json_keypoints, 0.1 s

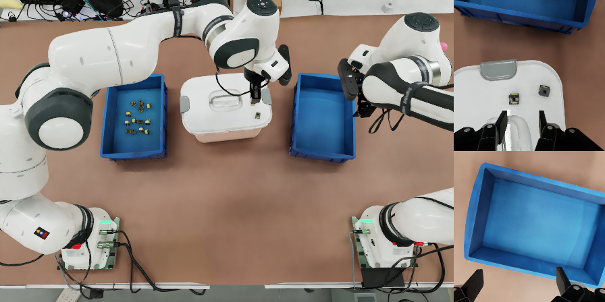R 373 -393 239, 1 0 -100, 99 11 1, 90. L 407 -66 245, -3 -3 -100, -100 0 3, 44. Camera -87 23 1040, 35 0 -94, 0 -100 -1
{"right": {"points": [372.2, -392.9, 359.4, 318.5, -399.4, 239.1, 427.4, -387.3, 239.8]}, "left": {"points": [410.1, -61.9, 364.8, 374.8, -66.2, 245.9, 438.5, -66.0, 244.0]}}

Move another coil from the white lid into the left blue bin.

{"right": {"points": [372.1, -392.6, 359.4, 318.3, -399.1, 239.1, 427.2, -387.0, 239.7]}, "left": {"points": [426.5, -63.4, 354.8, 394.1, -64.9, 234.9, 458.0, -62.0, 234.7]}}
